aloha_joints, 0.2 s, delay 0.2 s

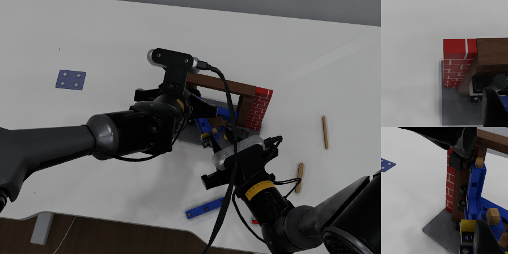R joints 51 113 -25 18 -66 -2, 296 -38 162, 78 52 -34, 56 -83 0, 26. L joints -48 107 -63 61 32 -89, 366 44 190, 64 -8 -76, -11 -99 1, 21. Camera 5 -17 886, 39 5 -92, 13 -99 0
[-0.840, 1.874, -1.099, 1.057, 0.556, -1.559, 0.21, 0.887, 1.973, -0.431, 0.314, -1.157, -0.043, 0.27]

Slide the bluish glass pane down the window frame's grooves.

[-0.869, 1.818, -1.087, 1.004, 0.610, -1.503, 0.21, 0.887, 1.973, -0.431, 0.314, -1.157, -0.043, 0.27]
